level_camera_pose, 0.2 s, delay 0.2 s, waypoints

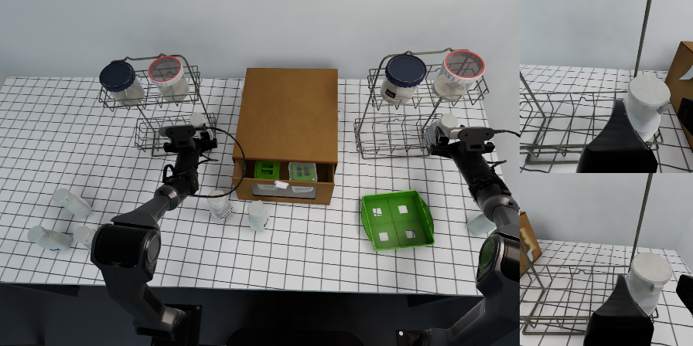R 437 753 485, 0 31 95, 100 0 0, 53. L -257 753 534, -4 31 95, 100 0 4, 53. Camera 915, -8 89 45, 100 9 0
R609688371500531595600500500053 L436688383496531595600500504053

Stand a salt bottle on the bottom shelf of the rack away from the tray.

R590684355490526596599497511054 L412685365474539588596499529054
